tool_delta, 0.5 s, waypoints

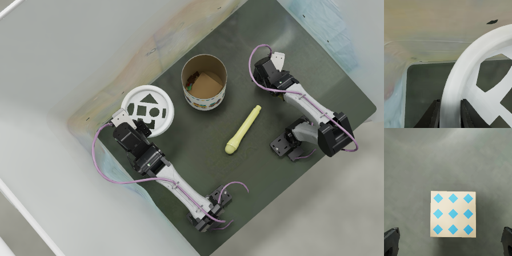R 316 1368 371, 9 87 49, 98 1 -19, 84. L -220 1147 129, -42 74 52, 78 0 63, 16. Camera 1480, 0 99 10, 100 0 0

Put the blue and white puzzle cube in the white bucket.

R497505504498499500501 L500500500500500500484
